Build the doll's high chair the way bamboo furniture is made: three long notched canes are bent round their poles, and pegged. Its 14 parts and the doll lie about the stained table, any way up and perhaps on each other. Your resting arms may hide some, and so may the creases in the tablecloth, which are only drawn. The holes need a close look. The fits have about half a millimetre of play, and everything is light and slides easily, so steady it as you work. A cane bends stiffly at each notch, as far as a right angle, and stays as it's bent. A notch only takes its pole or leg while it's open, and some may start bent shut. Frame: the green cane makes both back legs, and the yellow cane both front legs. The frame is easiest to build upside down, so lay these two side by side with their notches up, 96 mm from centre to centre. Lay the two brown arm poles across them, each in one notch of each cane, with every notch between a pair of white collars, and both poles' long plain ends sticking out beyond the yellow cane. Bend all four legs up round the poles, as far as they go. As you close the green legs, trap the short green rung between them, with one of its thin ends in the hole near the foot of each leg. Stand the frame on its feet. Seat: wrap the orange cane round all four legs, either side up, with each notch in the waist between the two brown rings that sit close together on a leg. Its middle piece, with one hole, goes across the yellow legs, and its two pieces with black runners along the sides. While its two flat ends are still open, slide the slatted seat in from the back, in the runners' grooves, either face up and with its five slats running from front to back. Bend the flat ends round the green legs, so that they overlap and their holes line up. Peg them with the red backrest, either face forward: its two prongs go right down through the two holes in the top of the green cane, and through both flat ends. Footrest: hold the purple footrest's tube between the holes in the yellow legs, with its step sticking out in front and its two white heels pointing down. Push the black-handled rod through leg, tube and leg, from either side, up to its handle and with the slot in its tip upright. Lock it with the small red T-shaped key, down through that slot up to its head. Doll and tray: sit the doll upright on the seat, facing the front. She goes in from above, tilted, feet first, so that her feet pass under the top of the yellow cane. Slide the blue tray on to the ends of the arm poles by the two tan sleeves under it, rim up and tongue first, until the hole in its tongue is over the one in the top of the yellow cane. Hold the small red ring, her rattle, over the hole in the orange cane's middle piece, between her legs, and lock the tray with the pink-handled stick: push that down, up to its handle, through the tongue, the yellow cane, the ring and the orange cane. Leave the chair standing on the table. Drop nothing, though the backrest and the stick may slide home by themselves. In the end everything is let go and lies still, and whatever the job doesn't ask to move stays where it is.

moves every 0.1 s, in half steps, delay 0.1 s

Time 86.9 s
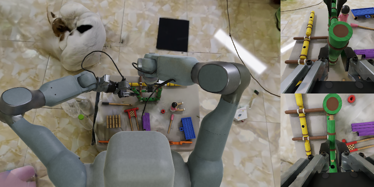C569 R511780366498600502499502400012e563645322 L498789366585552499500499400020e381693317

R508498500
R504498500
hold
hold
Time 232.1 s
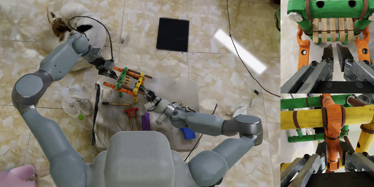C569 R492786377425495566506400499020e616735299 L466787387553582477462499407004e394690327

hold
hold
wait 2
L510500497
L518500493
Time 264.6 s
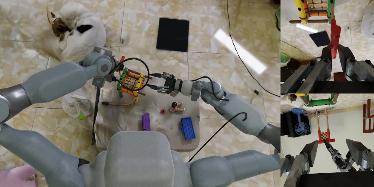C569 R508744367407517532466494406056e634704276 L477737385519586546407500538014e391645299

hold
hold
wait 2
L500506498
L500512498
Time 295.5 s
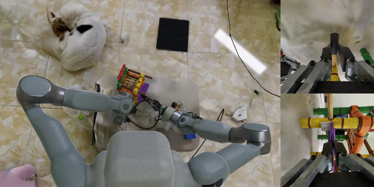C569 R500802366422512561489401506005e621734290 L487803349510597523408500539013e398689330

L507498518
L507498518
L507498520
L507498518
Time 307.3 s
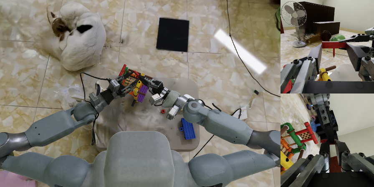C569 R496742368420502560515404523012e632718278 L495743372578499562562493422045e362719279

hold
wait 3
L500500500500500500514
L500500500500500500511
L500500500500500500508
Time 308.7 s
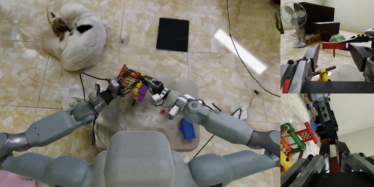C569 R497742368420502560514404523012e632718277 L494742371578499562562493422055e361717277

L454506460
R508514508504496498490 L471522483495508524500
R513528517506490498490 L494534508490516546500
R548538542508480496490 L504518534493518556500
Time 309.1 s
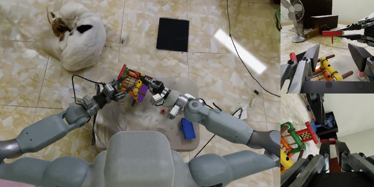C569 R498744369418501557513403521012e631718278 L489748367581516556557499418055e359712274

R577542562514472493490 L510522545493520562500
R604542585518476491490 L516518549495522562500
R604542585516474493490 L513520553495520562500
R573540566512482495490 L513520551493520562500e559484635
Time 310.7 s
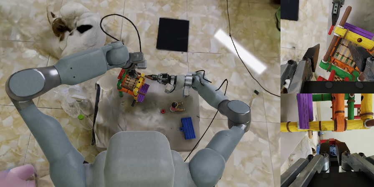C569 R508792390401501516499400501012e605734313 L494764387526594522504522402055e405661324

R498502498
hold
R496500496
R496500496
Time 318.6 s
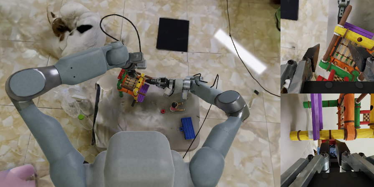C569 R506796386401502515498400501012e599725323 L494764387526594522504522402055e405660323

R500506500
R500512500
R500512500
R502512500
R502512500498500502490
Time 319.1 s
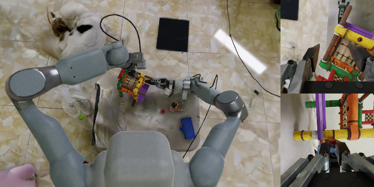C569 R506798386401502515498400501012e598727323 L494764387526594522504522402055e405660323

R500512500
R500508500
hold
hold
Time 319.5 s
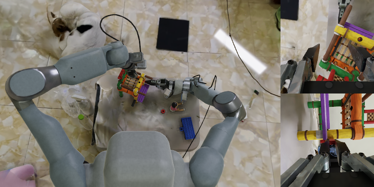C569 R506800386401501515499400501012e597728323 L494764387526594522504522402055e405660323

hold
R500500500500500500514
R500500500500500500505
hold
hold
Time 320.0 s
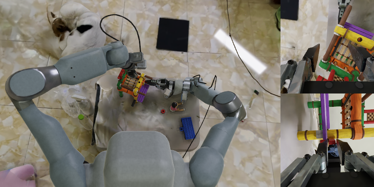C569 R506800386401501515499400502017e597728323 L494764387526594522504522402055e405660323

hold
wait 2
R510500499
R520500497
R542498502502502496500
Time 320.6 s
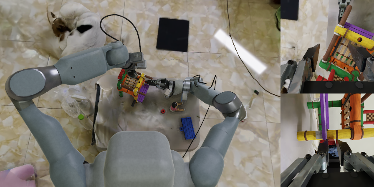C569 R508800386401501515499400501017e598727322 L494764387526594522504522402055e405660323

R558496507504502494500
R552466539521500475500
R539444570536498454500
R546420536545498450505
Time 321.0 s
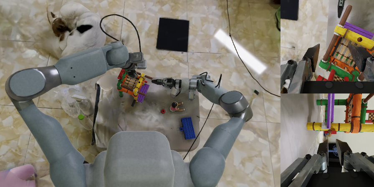C569 R518797392403519516479403489017e606717318 L494764387526594522504522402055e405660323

R559432477545498448505
R568456417538498452510
R559456395536496458508e606428349
R554470379534496460511e595466327
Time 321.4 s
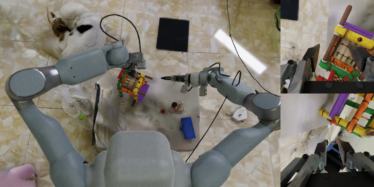C569 R535790381417549525445426461027e623696299 L494764387526594522504522402055e405660323

R546472380534496464508
R538480378536496462511
R540490378536498460508
R512488423523498477506
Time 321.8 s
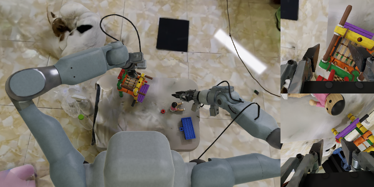C569 R550790357436566538426460445039e635697265 L494764387526594522504522402055e405660323

R487484471510498497500
R496492494506498496500
R502498492504500496500
R500496492504500496500
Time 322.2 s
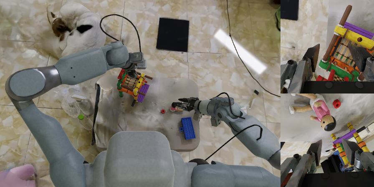C569 R549788352438567541426466442041e636703249 L494764387526594522504522402055e405660323

R500496494504500496500
R507512478521500477500
R514528461536498458500
R488522463526498469500e496494470
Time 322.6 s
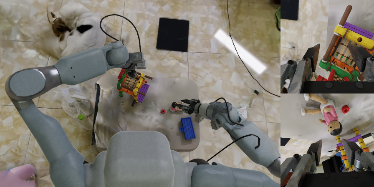C569 R553792349451570551421490439041e636705244 L494764387526594522504522402055e405660323

R475514487515498481500e505476522
R484510495506498490500
R490502494
hold
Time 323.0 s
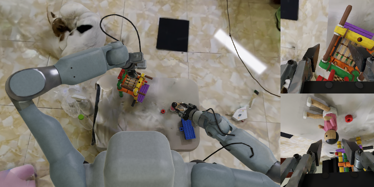C569 R550794348457571556421500438041e636703243 L494764387526594522504522402055e405660323

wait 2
R494508508
R487514513
R489518513
R494516510
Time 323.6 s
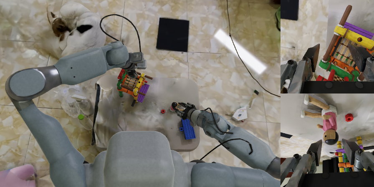C569 R548795350456570556421500438041e636702248 L494764387526594522504522402055e405660323

R498510504
R498510504
R496510508
R494512508
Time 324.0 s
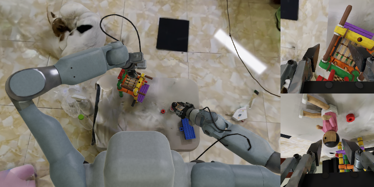C569 R547797351456570556421500438041e636701254 L494764387526594522504522402055e405660323

R494514508
R498512504
R500506502500500500479
R500502500500500500479
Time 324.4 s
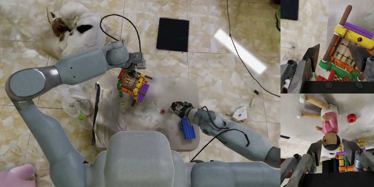C569 R546799352456570556421500438035e636700258 L494764387526594522504522402055e405660323

R500502500500500500486
R502502500500500500487
R502502500500500500487
R502502500500500500487
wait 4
R502492500 L498488500
R500484500 L496476500
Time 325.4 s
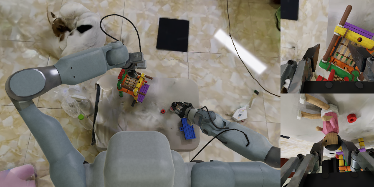C569 R547799352456570556421500438034e636700256 L494764387526594521503521402055e404659322

R492458504502500502490 L458448496
R482434509504502508490 L423428488e459436430
R453410526505510526490 L391440486e442442413
R426400538508516540490 L373464480
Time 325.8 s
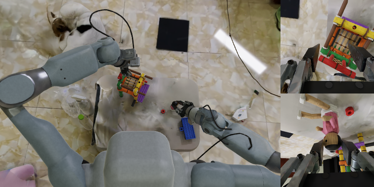C569 R543789353453567558419493442034e636701253 L481752385527594522503522402055e397653312

R420394540510516541490 L363498473
R422396534506514536490 L371512471
R424392534506512534490 L383540472
R424390532506512534490 L395558475
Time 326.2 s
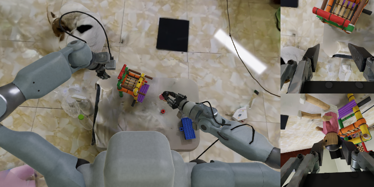C569 R528769361445550567417471452034e636699260 L454754381526594523503523403055e383654298

R422392532506512536490 L437560479
R420392532508512536490e490494572 L475550489
R420400530508514538490e486502583 L494526496e504498504
R417408526506516542490 L496512496e506490500
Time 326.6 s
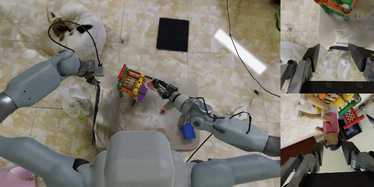C569 R514748370442530576422451461034e634696274 L446764378526594522504521402055e377658294

R429436518504512536490
R443460513502508530490
R459484512501510528490
R465494512503510526490e473558557
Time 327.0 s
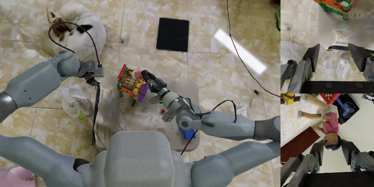C569 R503738374445514582433434466034e629701291 L446764378526594522504522402055e378657294

R472512507503508524490e481600529
R480522507501510524490 Le508486500
R486538505499510524490 Le510486501
R488544503499510524490
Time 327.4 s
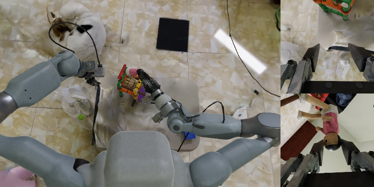C569 R497741375449502586443425467034e624720294 L446764378526594522503522402055e379656294

R498550504499510520490
R500544502499508518490e475604445
R502526502497504510490
R502508502
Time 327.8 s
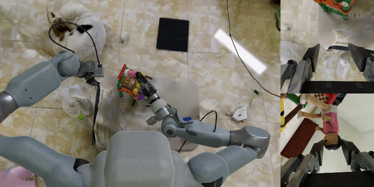C569 R497750375453498588450419471034e620740287 L446764378526594522504522402055e379655294

R500490502
R500494500
R498494500
R498494500
R498494500
R498494500
R498494500
R498496500
R498496500
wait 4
R500514500
R500532500
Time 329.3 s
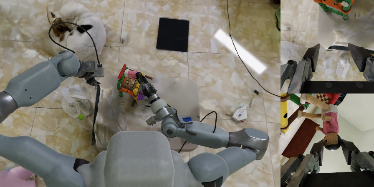C569 R497749376453496588450418470034e619743285 L446764378526594522504522402055e379655294

R502550500e490538467
R502550500500500500490e486546457
R504538502495502488490
R500526504489502475490
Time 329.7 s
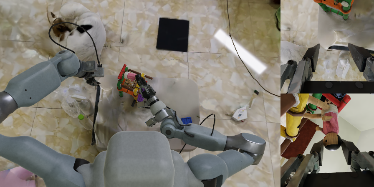C569 R497759376453501588447420472034e618747282 L446764378526594522504522402055e379655294

R492500504489500471490e494506506
R490498503490500469490e488512509
R490494503487500471490
R488494505488500469490
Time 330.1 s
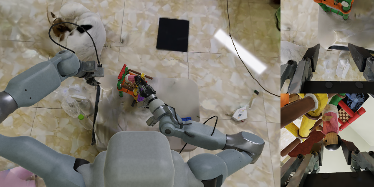C569 R495762376455521587430432480034e615748286 L446764378526594522504522402055e379655294

R486488507490500469490
R484490507490498469490
R484490509490498469490
R483490511490500469490
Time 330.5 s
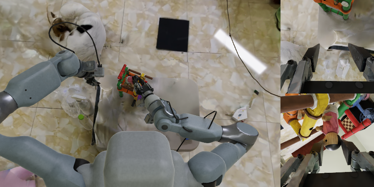C569 R493761377462540584415449485034e608747298 L446764378526594522504522402055e379655294

R479496513490500469490
R477502515490500469490
R479506515488500469490
R479508517488500467490
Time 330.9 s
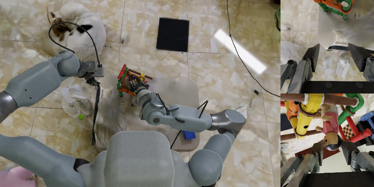C569 R489763378472555579406469489034e596743314 L446764378526594522504522402055e379655294

R481508517490502469490
R483508515489502473490
R493502518495500478490
R501494524501500480490
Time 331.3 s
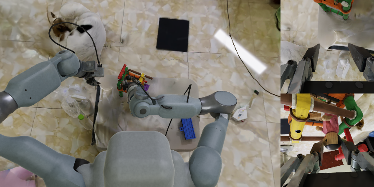C569 R485764380483565574401486491034e586727329 L446764378526594522504522402055e379655294

R498510508495502482490e468404538
R495504512497502482490e464404536
R495504516497500484490
R497504512497500490490
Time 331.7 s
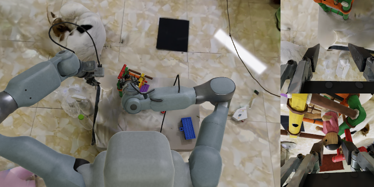C569 R483766381491570571400497491034e580711336 L446764378526594522504522402055e379655294

R504502508e488460509
R504500506e494466506
R504498506
R502502502
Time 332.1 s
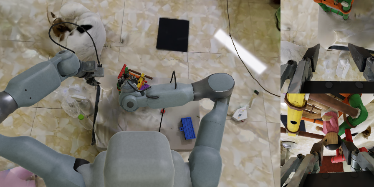C569 R483766381493571570400499491034e578705338 L446764378526594522504522402055e379655294

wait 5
R502502504
R502506504500502498490
R504510504e490460505
R500510502e488446505
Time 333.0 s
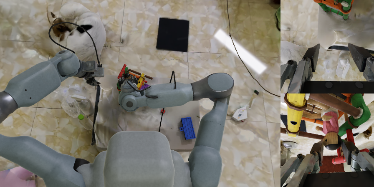C569 R483767382493571570400499492034e577704338 L446764378526594522504522402055e379655294

R504502504
R504502500
hold
hold
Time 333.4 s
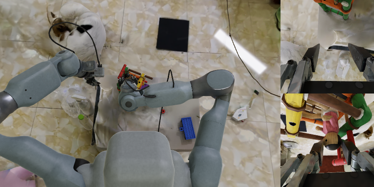C569 R483767382494571570400500492034e576699338 L446764378526594522504522402055e379655294

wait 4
R500502498498502500514
R500502498498502500508
R498500500500500500505
hold
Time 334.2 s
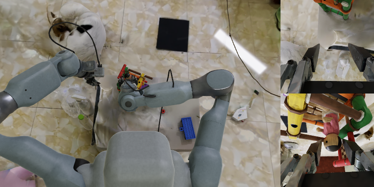C569 R484768382495572570400500493042e576698338 L446764378526594522504522402055e379655294

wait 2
R498492496
R501484488
R502468470e496442498
R504454460e494422496
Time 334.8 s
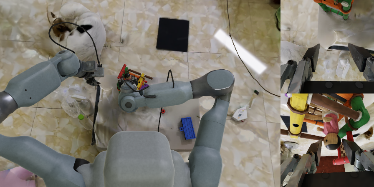C569 R484766378495572569400499494042e578695338 L446764378526594522504522402055e379655294

R526458457488496497500
R551480450472496495500
R581500452472500497500e582462458
R597518445476498499500e597462443
